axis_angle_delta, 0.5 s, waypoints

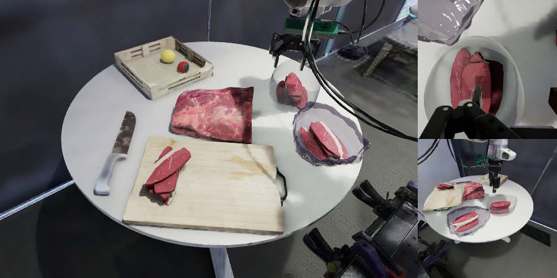R 674 -202 148, 0 4 -100, 71 71 3, 80. Camera 227 501 606, 54 -46 -71, -62 -78 3

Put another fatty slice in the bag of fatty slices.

position: -2.5 20.1 0.1; rotation: -0.15 0.03 -0.99 14.9; gripper: 8.0
